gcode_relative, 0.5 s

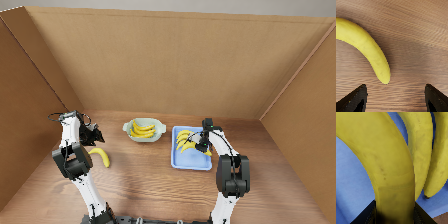R 411 -205 104, 19 16 -97, 93 -36 13, 31. L 371 417 147, 5 -30 -95, 33 -89 30, 58. Camera -49 -19 901, 69 3 -72, 6 -100 2

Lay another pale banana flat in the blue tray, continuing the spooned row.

T1 G91 G1 X5.0 Y22.2 Z-19.4 A-0.1 B-0.1 C1.4 S0.0
T2 G91 G1 X-13.3 Y19.5 Z-32.0 A-2.7 B3.8 C11.3 S58.3
